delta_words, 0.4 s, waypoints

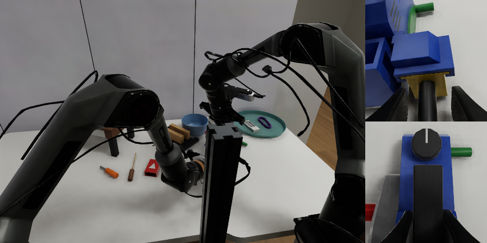R 146 392 648, 29 90 32, 73 0 -68, 20. L 119 467 540, 57 42 70, 72 15 -67, 34. Camera 498, 0 50 87, 100 0 0

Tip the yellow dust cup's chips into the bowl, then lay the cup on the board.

R right 0 close 20 L up 1 tipaway 0 close 34
